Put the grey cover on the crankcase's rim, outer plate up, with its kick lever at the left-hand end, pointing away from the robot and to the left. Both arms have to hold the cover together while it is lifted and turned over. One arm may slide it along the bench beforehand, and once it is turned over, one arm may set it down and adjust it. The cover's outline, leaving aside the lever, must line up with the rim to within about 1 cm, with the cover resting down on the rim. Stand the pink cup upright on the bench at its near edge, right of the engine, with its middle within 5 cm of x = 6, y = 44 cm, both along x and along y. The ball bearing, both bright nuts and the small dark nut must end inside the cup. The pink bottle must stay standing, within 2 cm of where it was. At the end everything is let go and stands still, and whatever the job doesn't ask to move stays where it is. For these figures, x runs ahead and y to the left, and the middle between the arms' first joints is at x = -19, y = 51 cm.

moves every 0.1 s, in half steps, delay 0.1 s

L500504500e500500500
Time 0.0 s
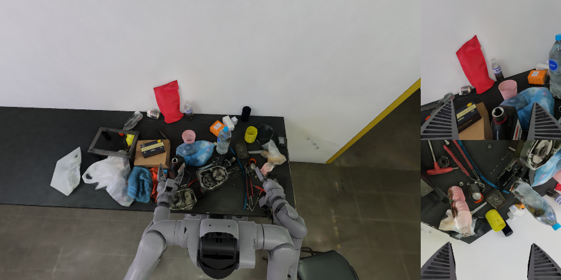C562 R576807359499561579419453536119e566798233 L444803369504536593592534483119e405754213

L502514502502506502500e498498500
L504526503503512507500e496494499
L507542497503518509500e494492501
L514558488502524511500e494488501
L519572475502528514500e492488501
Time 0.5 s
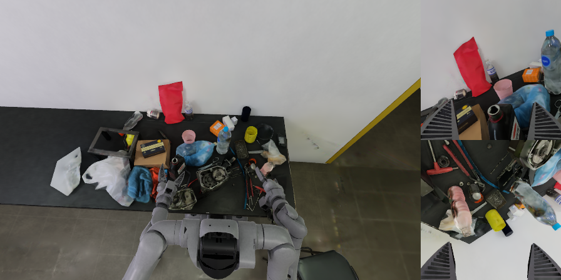C562 R576807359499561579419453536119e566798233 L445809369512534593589539475119e405753213

L524584457499534516500e492486501
L530598436495540517500e492484501
L532608412491544519500e492484501
L531614392489546516500e489484502
L528614373485546516500e491486503
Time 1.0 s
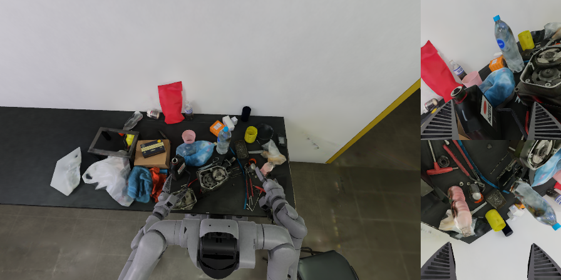C562 R576807359499561579419453536119e566798233 L452830356534539585571549449119e403750213

L522606362483544513500e492486501
L516592363484540511500e494488501
L510576376484534509500e494490501
L504556399487524506500e496492501
L501534437491514503500e496494501
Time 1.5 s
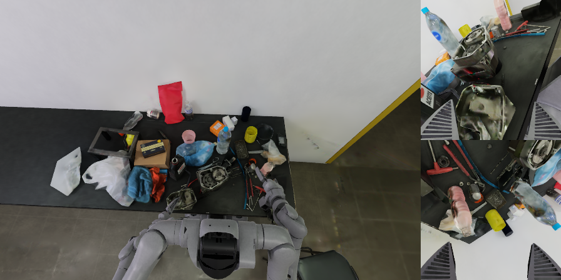C562 R576807359499561579419453536119e566798233 L457856322558555560539546420119e401747214

L499514471496506501500e498496502
L499504492
L501502494
L501502496
L501502496
L501502496
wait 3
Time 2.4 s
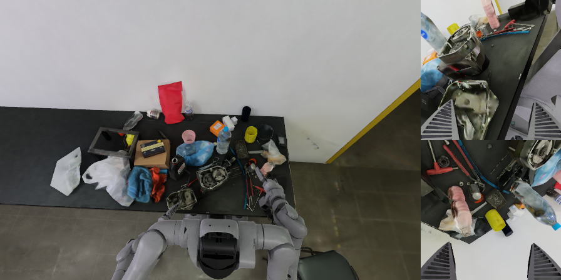C562 R576807359499561579419453536119e566798233 L457859316560557556536544417119e401747214

hold
L510512510500500500477
L519526520502500500477
L519534530502500500469
L518532536502498500479e517550507
L518532536502498502468e519550507
